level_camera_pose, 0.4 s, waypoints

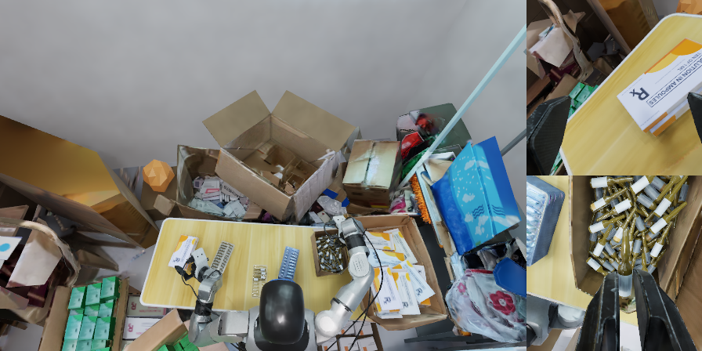R 296 1056 389, -14 99 5, 97 13 19, 9. L -321 1105 338, -79 36 50, 62 48 63, 81. Camera 1249, 0 82 57, 100 0 0
R574764347486599505597513519009 L420776335421536550562548563081

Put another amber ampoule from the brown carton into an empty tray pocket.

R553775354503600501581497559002 L420776334421536550561548563082
